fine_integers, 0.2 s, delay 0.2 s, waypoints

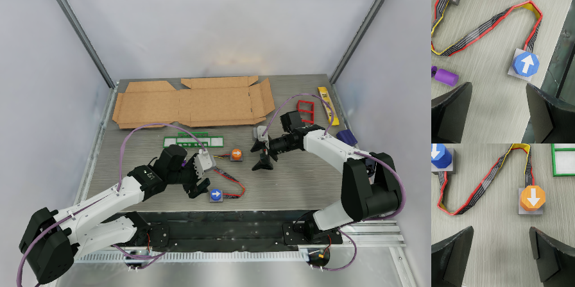R 261 -114 91, -1 85 -53, 100 0 -3, 70. L 170 78 95, 22 -73 -65, -94 -33 5, 69. Camera -112 24 853, 50 1 -87, -1 -100 -2
26124,-11378,9061,-16170,-15799,-8636,7021,17038,7776,9546,20251,-14001,8905,6943

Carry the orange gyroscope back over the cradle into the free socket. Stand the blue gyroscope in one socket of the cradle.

30674,-9699,9458,-15838,-15821,-8917,7107,13394,7328,9623,21591,-13018,9528,6988
